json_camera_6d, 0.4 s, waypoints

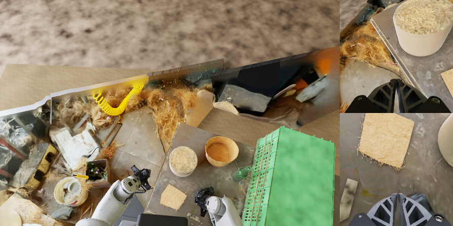R 160 499 1287, -35 23 91, 25 -91 33, 4. L -120 331 1278, 40 -10 91, 62 76 -19, 0. Camera 1447, 2 -46 -89
{"right": {"position": [0.160, 0.499, 1.287], "rotation": [-0.900, -0.347, -0.263, 0.255, -0.910, 0.328], "gripper": 0.004}, "left": {"position": [-0.120, 0.331, 1.278], "rotation": [0.670, -0.646, -0.364, 0.625, 0.757, -0.193], "gripper": 0.000}}

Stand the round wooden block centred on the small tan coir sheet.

{"right": {"position": [0.182, 0.389, 1.317], "rotation": [-0.877, -0.228, -0.422, 0.146, -0.965, 0.218], "gripper": 0.000}, "left": {"position": [-0.070, 0.293, 1.321], "rotation": [0.827, -0.254, -0.502, 0.209, 0.967, -0.145], "gripper": 0.000}}
